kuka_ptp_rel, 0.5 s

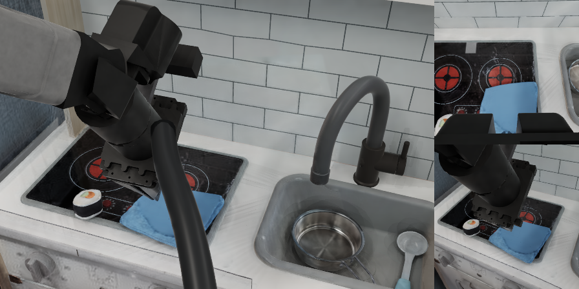R joints -11 80 43 -18 -7 -9, 307 -45 139, 59 0 -81, 0 -100 0, 3. Camera -118 -270 570, 76 26 -60, 32 -95 0

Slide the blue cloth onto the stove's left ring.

PTP_REL {A1 0.07, A2 2.01, A3 -0.52, A4 2.79, A5 -0.19, A6 0.24}
GRIP(42.9)
